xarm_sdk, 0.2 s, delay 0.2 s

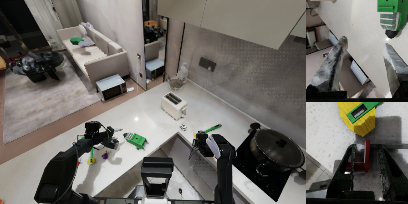R 448 -334 12, 65 -15 -75, -24 -97 -2, 28. L 362 244 248, 61 -51 -61, -52 33 -79, 52. Camera -50 2 966, 70 3 -72, 4 -100 0
right.set_servo_cartesian([448.4, -334.2, 12.3, -178.8, -41.7, -14.6])
right.set_gripper_position(232)
left.set_servo_cartesian([362.5, 244.3, 247.9, -127.4, -3.9, -127.3])
left.set_gripper_position(438)

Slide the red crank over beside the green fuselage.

right.set_servo_cartesian([449.1, -335.9, 10.3, -178.7, -41.6, -14.7])
right.set_gripper_position(225)
left.set_servo_cartesian([362.4, 244.3, 247.8, -127.4, -4.0, -127.3])
left.set_gripper_position(443)
